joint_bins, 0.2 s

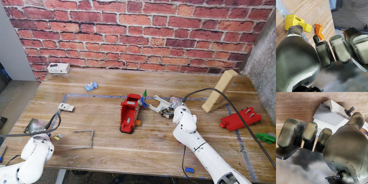R joints -28 -27 -42 -87 -28 -47 16, 689 -146 36, 26 42 -87, -86 52 -1, 93, tips -14 -109 247, -12 -220 248, 12 -136 156, 36 -137 150, 50 -146 133. L joints 38 87 65 -132 75 61 -58, 420 486 88, -14 61 -78, 91 38 14, 35, tips -42 148 229, -41 196 227, -16 150 130, 6 152 125, 21 163 111. Camera 35 -25 880, 68 4 -74, 7 -100 0

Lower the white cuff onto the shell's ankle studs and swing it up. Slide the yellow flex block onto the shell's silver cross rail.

129 130 127 132 128 130 126 255 128 128 128 128 128 128 128 128 128 128 128 128 128 128 128 129 128 129 130 125 129 133 97 128 128 128 128 128 128 128 128 128 128 128 128 128 128 128
